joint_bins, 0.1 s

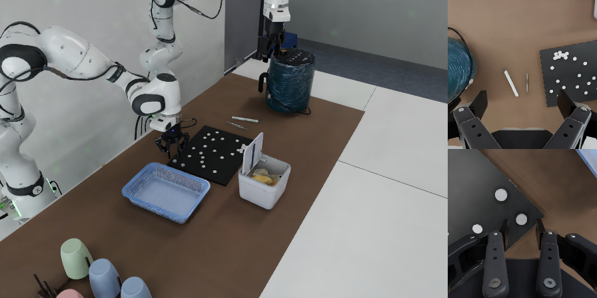R joints 23 12 24 -125 -8 136 95, 369 5 48, 0 0 -100, -65 -76 0, 36. L joints -5 5 0 -85 -1 91 3, 586 392 371, 1 -1 -100, -9 -100 1, 87. Camera 1109 -836 943, -40 68 -62, 85 52 1

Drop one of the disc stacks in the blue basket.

129 130 128 128 127 129 129 105 128 128 128 128 128 128 128 254
